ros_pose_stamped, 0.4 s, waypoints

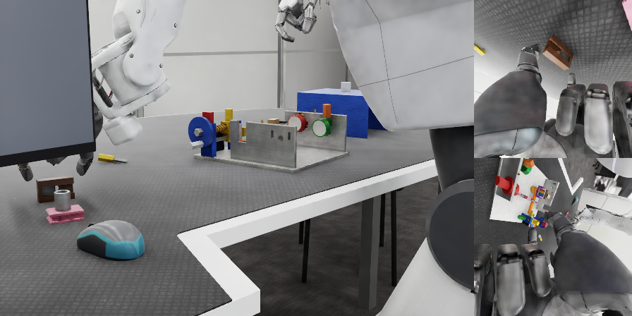R 460 -213 266, -51 41 -76, -86 -15 49, 29, tips -52 -77 196, -49 -114 196, -28 -79 94, -8 -80 88, 11 -86 81. L 418 468 45, 29 -11 -95, 34 94 -1, 68, tips -58 61 193, -58 142 194, -26 85 90, -5 87 85, 13 92 75. Camera -397 926 251, 67 -72 -20, -73 -68 0
right_pose: {position: {x: 0.4597, y: -0.2127, z: 0.2662}, orientation: {x: 0.675, y: -0.650, z: -0.348, w: 0.031}}
right_gripper: {position: 0.0288}
right_thumb: {thumb_x: -0.0520, thumb_y: -0.0775, thumb_z: 0.1959}
right_index: {index_x: -0.0489, index_y: -0.1138, index_z: 0.1957}
right_middle: {middle_x: -0.0281, middle_y: -0.0788, middle_z: 0.0942}
right_ring: {ring_x: -0.0075, ring_y: -0.0803, ring_z: 0.0883}
right_little: {little_x: 0.0113, little_y: -0.0863, little_z: 0.0809}
left_pose: {position: {x: 0.4184, y: 0.4677, z: 0.0453}, orientation: {x: 0.168, y: 0.973, z: -0.031, w: 0.153}}
left_gripper: {position: 0.0675}
left_thumb: {thumb_x: -0.0580, thumb_y: 0.0607, thumb_z: 0.1931}
left_index: {index_x: -0.0580, index_y: 0.1421, index_z: 0.1939}
left_middle: {middle_x: -0.0265, middle_y: 0.0846, middle_z: 0.0903}
left_ring: {ring_x: -0.0050, ring_y: 0.0871, ring_z: 0.0847}
left_little: {little_x: 0.0127, little_y: 0.0923, little_z: 0.0751}

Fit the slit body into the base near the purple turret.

right_pose: {position: {x: 0.4597, y: -0.2126, z: 0.2663}, orientation: {x: 0.675, y: -0.650, z: -0.348, w: 0.031}}
right_gripper: {position: 0.0306}
right_thumb: {thumb_x: -0.0519, thumb_y: -0.0778, thumb_z: 0.1958}
right_index: {index_x: -0.0487, index_y: -0.1133, index_z: 0.1955}
right_middle: {middle_x: -0.0281, middle_y: -0.0787, middle_z: 0.0944}
left_pose: {position: {x: 0.4218, y: 0.4666, z: 0.0346}, orientation: {x: 0.166, y: 0.974, z: -0.031, w: 0.154}}
left_gripper: {position: 0.0706}
left_thumb: {thumb_x: -0.0577, thumb_y: 0.0616, thumb_z: 0.1932}
left_index: {index_x: -0.0578, index_y: 0.1419, index_z: 0.1939}
